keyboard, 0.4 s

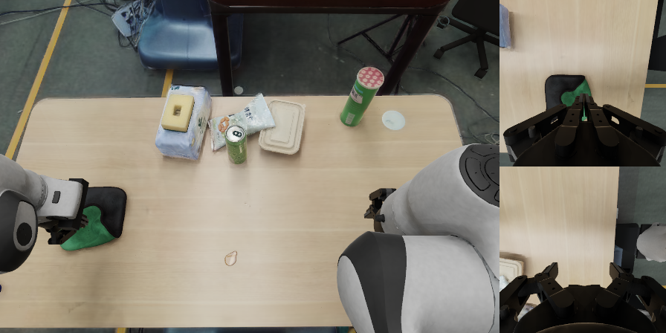R 217 589 107, 0 100 1, -2 1 -100, 85. L -387 705 174, 2 100 2, -1 2 -100, 3. Camera 902, -1 92 40, 100 1 0

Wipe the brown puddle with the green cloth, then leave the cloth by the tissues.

L> a31 f40 w16 x3
